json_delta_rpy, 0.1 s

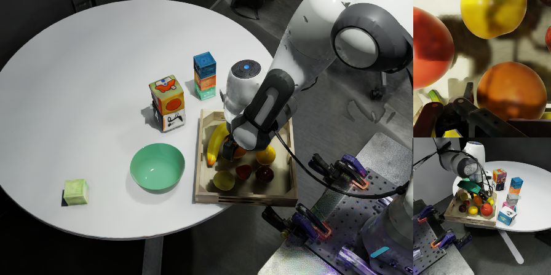R 478 15 36, 0 0 -100, -24 97 0, 87. Camera 85 590 1110, 37 -42 -83, -75 -66 0

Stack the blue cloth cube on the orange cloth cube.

{}
